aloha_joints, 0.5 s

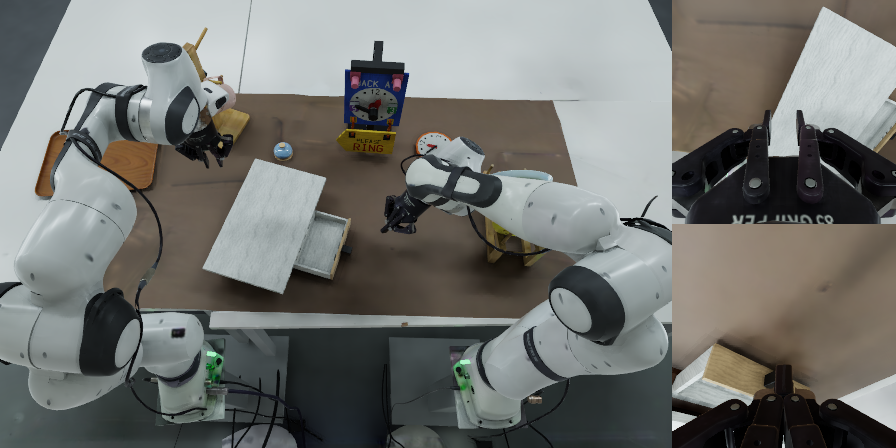R joints 40 -10 -15 -146 42 130 58, 343 -129 84, -22 51 -83, -88 -47 -5, 1. L joints -2 -23 -16 -125 -6 103 -16, 430 318 276, 0 0 -100, 13 -99 0, 28. Camera -168 -4 1145, 44 1 -90, 2 -100 0
[-0.032, -0.408, -0.277, -2.176, -0.111, 1.804, -0.282, 0.32, 0.697, -0.166, -0.264, -2.547, 0.731, 2.274, 1.017, 0.01]

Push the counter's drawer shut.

[-0.032, -0.408, -0.277, -2.176, -0.111, 1.804, -0.282, 0.32, 0.798, -0.227, -0.142, -2.798, 1.501, 2.580, 0.872, 0.00]
